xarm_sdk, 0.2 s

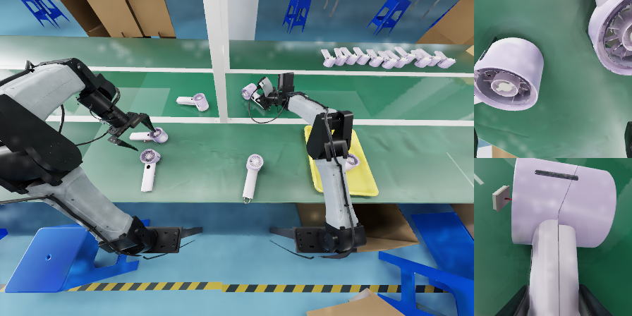R 673 -118 38, 66 52 -55, 70 -68 20, 30. L 352 377 105, -13 -29 -95, 90 -43 1, 97. Camera 52 12 550, 44 -1 -90, 0 -100 2
right.set_servo_cartesian([672.6, -118.1, 37.9, 160.2, -54.5, 62.1])
right.set_gripper_position(258)
left.set_servo_cartesian([352.4, 377.4, 105.1, 179.5, 18.5, 64.3])
left.set_gripper_position(841)

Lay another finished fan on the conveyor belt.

right.set_servo_cartesian([670.2, -113.4, 22.7, 162.1, -54.5, 61.6])
right.set_gripper_position(0)
left.set_servo_cartesian([352.4, 377.4, 105.0, 179.6, 18.6, 64.3])
left.set_gripper_position(849)
